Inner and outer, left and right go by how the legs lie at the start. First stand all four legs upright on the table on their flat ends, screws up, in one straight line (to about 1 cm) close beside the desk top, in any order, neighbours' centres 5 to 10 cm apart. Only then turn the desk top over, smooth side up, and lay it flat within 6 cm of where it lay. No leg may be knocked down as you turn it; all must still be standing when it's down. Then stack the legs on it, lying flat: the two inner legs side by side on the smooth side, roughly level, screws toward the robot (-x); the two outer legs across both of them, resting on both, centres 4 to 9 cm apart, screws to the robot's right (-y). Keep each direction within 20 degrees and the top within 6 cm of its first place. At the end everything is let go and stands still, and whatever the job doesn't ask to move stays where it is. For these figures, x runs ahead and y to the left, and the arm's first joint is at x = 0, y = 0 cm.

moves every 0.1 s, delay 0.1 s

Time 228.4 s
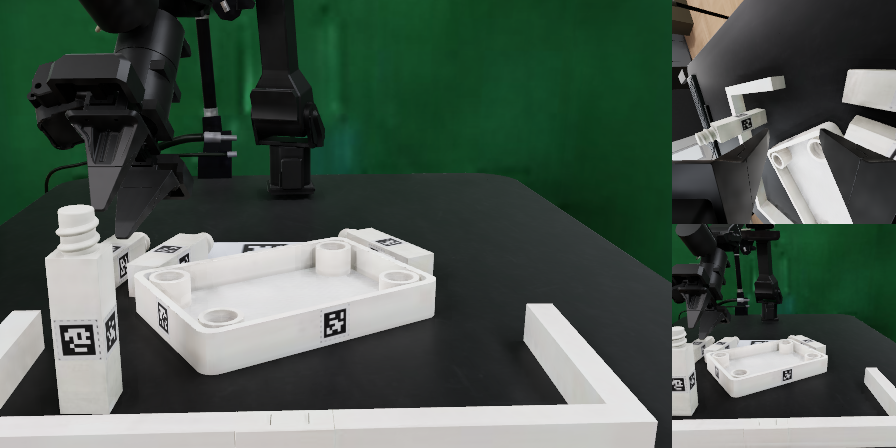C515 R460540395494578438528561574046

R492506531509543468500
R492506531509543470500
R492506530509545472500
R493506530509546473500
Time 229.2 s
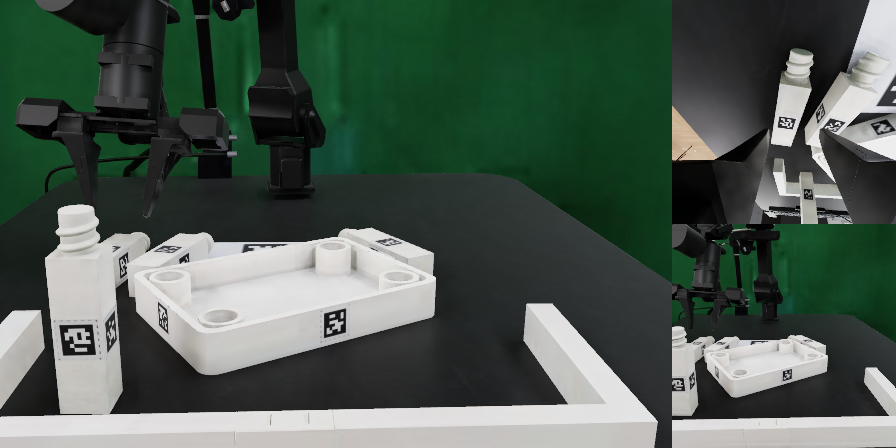C515 R454544418496594465600501493046

R499501505501508497500
R499501502501503499500
hold
hold
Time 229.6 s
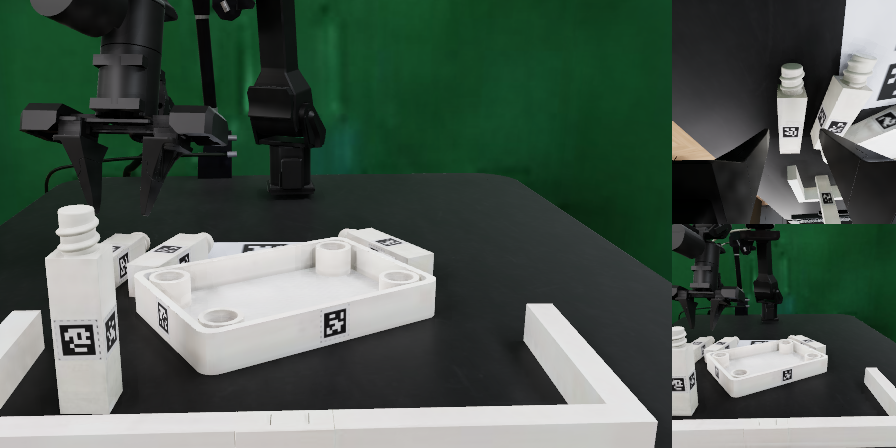C515 R454545419496594467599500487046

hold
hold
R500503500
R500507498
R499515497
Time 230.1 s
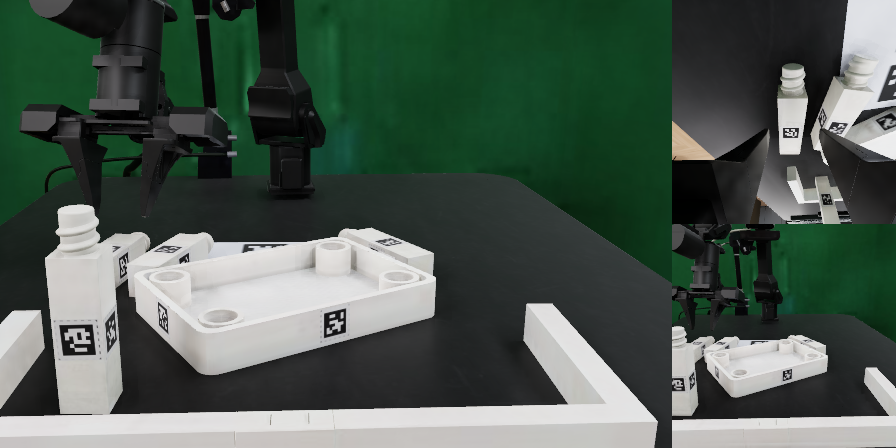C515 R454546419496594467599500487046

R499522495
R499523495
R499520496
R499513497
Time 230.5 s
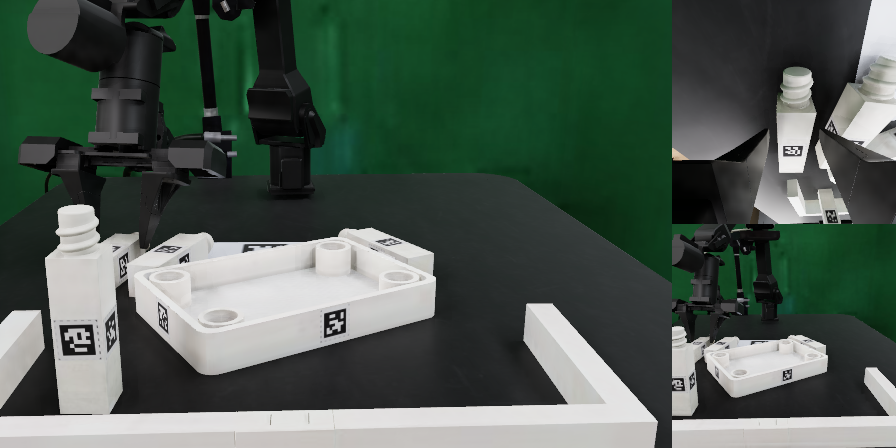C515 R453554417496594467599500487046

R499507499
R500503500500500500473
R500502500500500500473
R500501500500500500487
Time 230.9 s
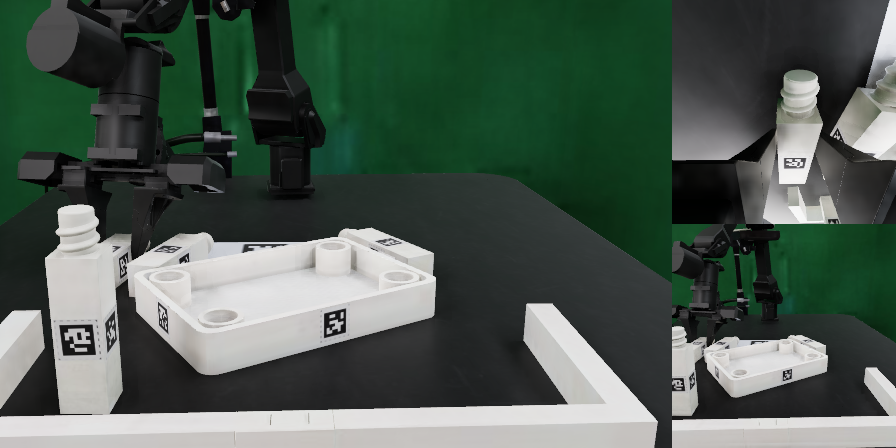C515 R453556416496594467599500487027

R501501501500500500493
R500500501500500500493
R500501501500500500493
hold
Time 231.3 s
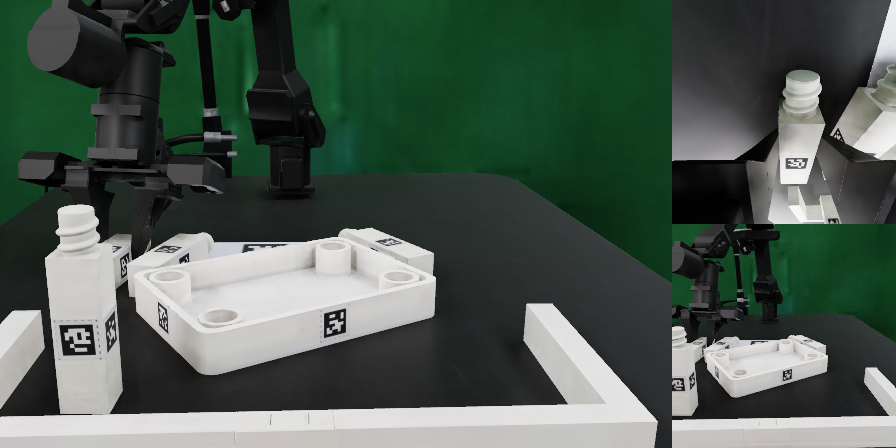C515 R453556416496594466599500487027

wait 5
R500496500
R500491499
R495483493498492505490
R490476486495485509490
R485475476493473518490
